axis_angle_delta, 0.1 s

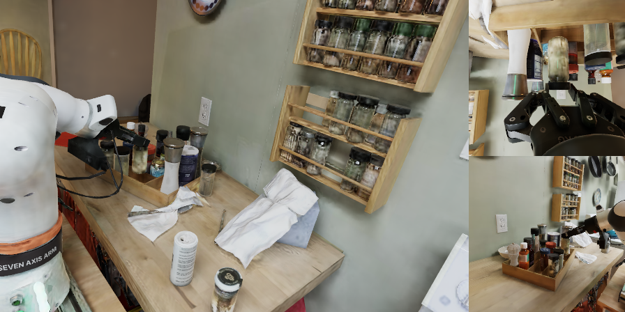R 349 262 175, 88 17 -45, -19 98 0, 47. Camera -74 -515 520, 69 62 -37, 71 -68 18

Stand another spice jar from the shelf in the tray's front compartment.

position: 0.2 0.6 0.4; rotation: 0.22 -0.61 0.76 1.0; gripper: 0.7
